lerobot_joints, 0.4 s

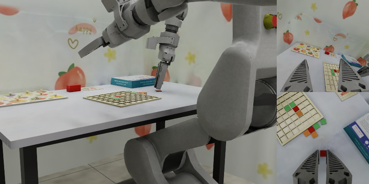R joints 26 -33 -140 -89 85 -36 22, 546 -164 27, 10 19 -98, 89 -46 0, 28. L joints 156 4 -13 -168 -37 25 9, 369 240 207, 94 -4 -34, 8 -94 34, 119. Camera -440 707 230, 78 -60 -18, -61 -79 1
{"right_j1.pos": 25.8, "right_j2.pos": -33.0, "right_j3.pos": -140.4, "right_j4.pos": -88.9, "right_j5.pos": 84.8, "right_j6.pos": -36.2, "right_j7.pos": 22.0, "right_grip.pos": 24, "left_j1.pos": 156.0, "left_j2.pos": 3.6, "left_j3.pos": -13.2, "left_j4.pos": -168.2, "left_j5.pos": -37.0, "left_j6.pos": 25.4, "left_j7.pos": 9.3, "left_grip.pos": 99}

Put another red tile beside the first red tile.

{"right_j1.pos": 25.2, "right_j2.pos": -32.6, "right_j3.pos": -140.4, "right_j4.pos": -88.3, "right_j5.pos": 84.6, "right_j6.pos": -35.8, "right_j7.pos": 21.9, "right_grip.pos": 24, "left_j1.pos": 156.0, "left_j2.pos": 3.6, "left_j3.pos": -13.2, "left_j4.pos": -168.2, "left_j5.pos": -37.0, "left_j6.pos": 25.4, "left_j7.pos": 9.3, "left_grip.pos": 99}
